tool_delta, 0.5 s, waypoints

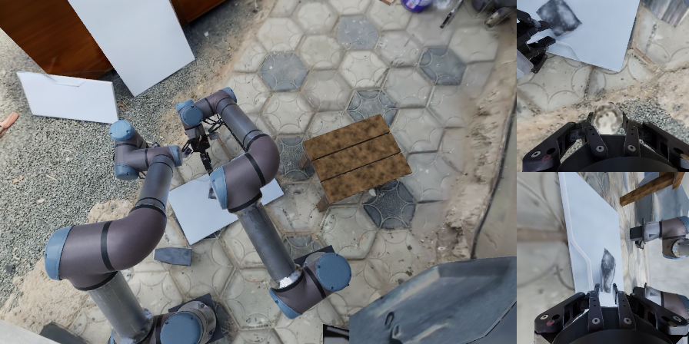R -204 1281 429, 30 56 -77, 17 -83 -54, 30. L -455 1242 466, 0 100 0, -71 0 -70, 59. Camera 1343, 0 95 32, 100 0 0

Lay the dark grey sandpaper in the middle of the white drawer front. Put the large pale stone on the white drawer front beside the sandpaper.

R625539488513500493470 L695493492502499527460
